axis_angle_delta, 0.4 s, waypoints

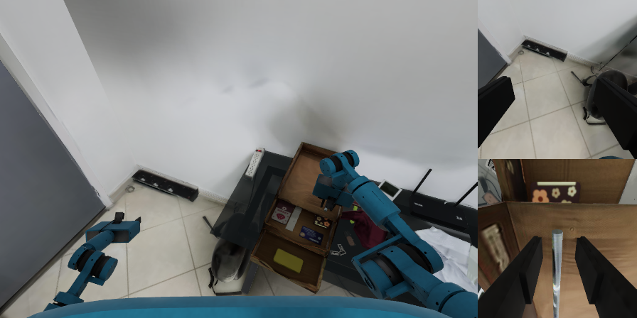R 589 -364 148, 10 -6 -99, 46 89 0, 31. L 534 433 132, 76 4 -65, 3 -100 -2, 72. Base. Camera 61 -1 935, 71 0 -70, -1 -100 0

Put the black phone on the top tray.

right position: 0.0 -0.7 4.8; rotation: -0.26 -0.48 -0.84 0.3; gripper: 3.1
left rotation: -0.61 -0.78 -0.14 0.1
base: 0.0 0.0 0.0
